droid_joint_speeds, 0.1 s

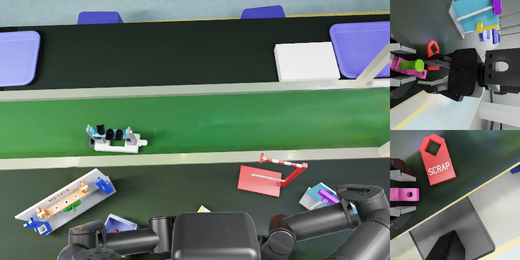R joints 118 -130 -52 -133 84 -42 58, 81 -189 28, 1 0 -100, -87 49 -1, 42. L joints -20 35 -89 -100 11 -2 -16, 112 -120 50, -15 -91 -38, -98 17 -3, 37. Camera 76 23 1252, 38 2 -92, 1 -100 -2

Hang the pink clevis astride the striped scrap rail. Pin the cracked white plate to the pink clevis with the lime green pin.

[0.04, -0.04, 0.01, 0.09, 0.07, 0.03, -0.07, 0.60, 0.01, -0.08, -0.01, 0.04, -0.01, 0.03, 0.02, 0.66]
